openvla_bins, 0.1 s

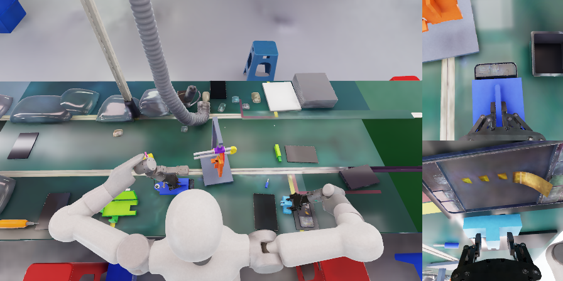R 428 344 1218, -51 42 75, -12 83 -55, 42. L -167 229 1154, 48 46 75, 4 84 -54, 8. Camera 1244, 2 -55 -84

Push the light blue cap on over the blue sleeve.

127 128 129 128 127 129 0 128 128 128 128 128 128 0
